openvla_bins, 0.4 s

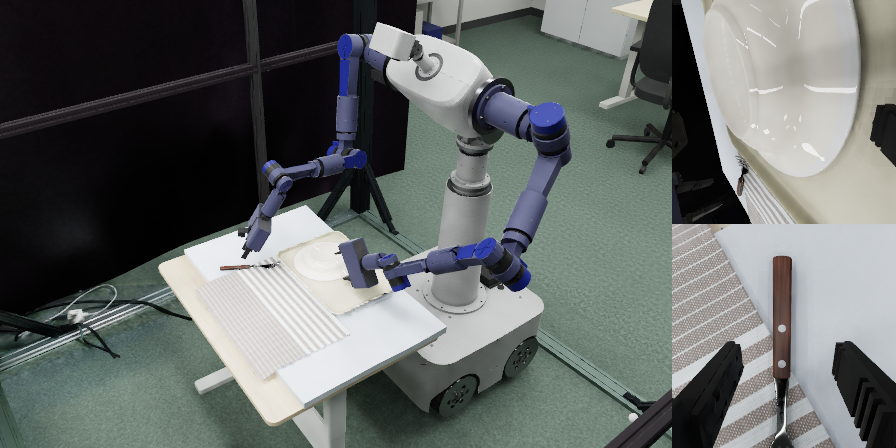R -298 89 2052, -50 74 45, -8 -55 83, 41. L 21 134 2009, -45 12 89, 33 94 4, 79. Camera 1302, 0 -83 -56

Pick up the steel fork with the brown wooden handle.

126 139 134 128 128 128 124 129 127 126 128 128 128 214
